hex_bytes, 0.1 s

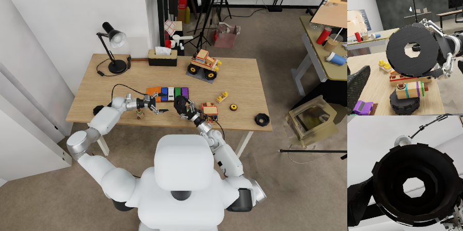R 29 988 744, -69 -26 67, -51 84 -20, 92. L -36 983 739, 100 4 7, 6 13 -99, 100. Camera 1177, 0 84 55, 100 1 0

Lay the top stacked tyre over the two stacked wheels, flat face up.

8008008008008008003C3800800800800800800002
